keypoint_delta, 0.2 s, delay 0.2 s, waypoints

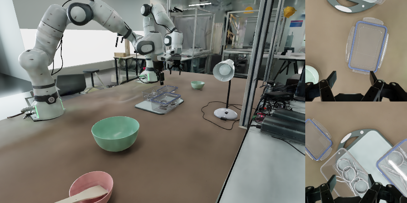R 55 325 1246, 12 97 21, 26 17 -95, 76. L 196 330 1539, -3 100 -1, -95 -3 33, 78. Camera 465, 0 36 93, 100 1 0

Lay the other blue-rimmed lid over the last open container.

R514499600449513476544491510 L488557569506503523506499479
